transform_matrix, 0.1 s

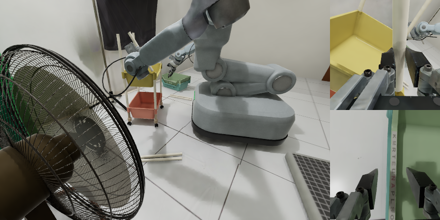R 326 -598 166, 37 -32 -87, -44 -89 13, 39. L 351 181 487, 17 -97 -14, -84 -22 50, 15. Camera 76 1033 657, 16 -85 -50, -98 -19 0
right matrix: 0.817 -0.441 0.371 0.326 -0.336 -0.888 -0.315 -0.598 0.468 0.133 -0.874 0.166; gripper: 0.039
left matrix: 0.515 -0.839 0.174 0.351 -0.033 -0.222 -0.974 0.181 0.857 0.496 -0.142 0.487; gripper: 0.015

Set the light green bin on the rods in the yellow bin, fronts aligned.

right matrix: 0.790 -0.518 0.327 0.324 -0.400 -0.841 -0.365 -0.604 0.464 0.158 -0.872 0.152; gripper: 0.040
left matrix: 0.515 -0.839 0.175 0.351 -0.034 -0.223 -0.974 0.181 0.857 0.496 -0.143 0.486; gripper: 0.000
